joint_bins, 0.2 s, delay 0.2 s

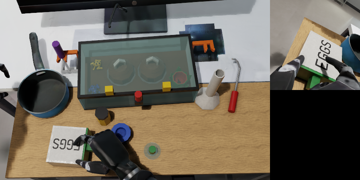R joints -11 5 46 -11 -47 19 4, 318 177 87, 10 85 -52, 89 16 42, 39, tips 16 89 172, 17 143 187, 0 93 117, -19 97 120, -36 103 117. L joints -32 55 -2 -5 33 4 -52, 484 358 180, 18 -25 -95, 98 -8 20, 39, tips -4 90 165, -3 147 176, 10 97 112, 24 100 112, 41 104 109. Camera 148 -4 874, 40 2 -91, -2 -100 -4

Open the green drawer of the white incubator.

135 126 124 122 110 123 135 98 128 128 128 128 128 128 128 128 128 128 128 128 128 128 128 128 128 128 128 128 128 128 100 128 128 128 128 128 128 128 128 128 128 128 128 128 128 128
